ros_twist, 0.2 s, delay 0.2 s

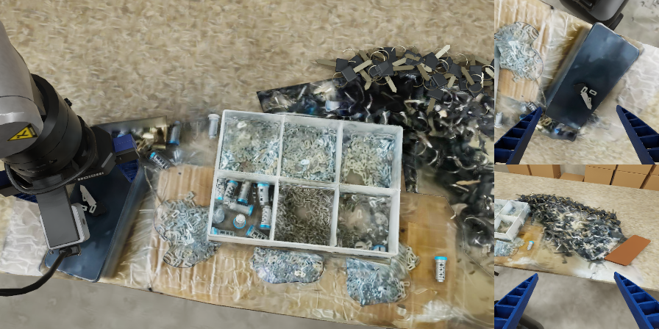R 242 -412 188, 75 31 -59, 40 -91 3, 102. L 273 281 60, -4 -16 -99, -58 81 -10, 102. Camera 146 59 875, 27 5 -96, 34 -94 5

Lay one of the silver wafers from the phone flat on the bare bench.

right_twist: {linear: {x: 0.000, y: 0.000, z: 0.000}, angular: {x: 0.00, y: 0.00, z: 0.00}}
right_gripper: {position: 0.102}
left_twist: {linear: {x: 0.002, y: 0.006, z: 0.003}, angular: {x: 0.03, y: -0.03, z: -0.03}}
left_gripper: {position: 0.102}
